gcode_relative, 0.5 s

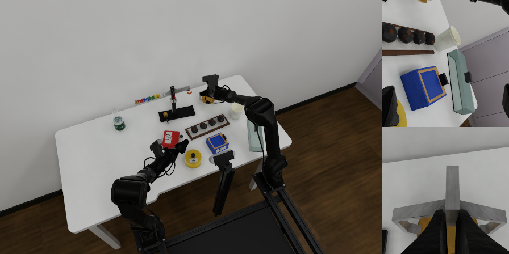R 548 -248 143, 72 -16 -68, -21 -98 2, 8. L 256 44 193, 50 -83 -25, -31 -44 84, 81. Camera -316 243 1181, 53 -23 -81, -40 -92 0

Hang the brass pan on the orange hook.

T1 G91 G1 X-11.4 Y48.9 Z-0.6 A-0.5 B0.9 C2.1 S0.0
T2 G91 G1 X0.0 Y0.0 Z0.0 A0.0 B0.0 C0.0 S82.1
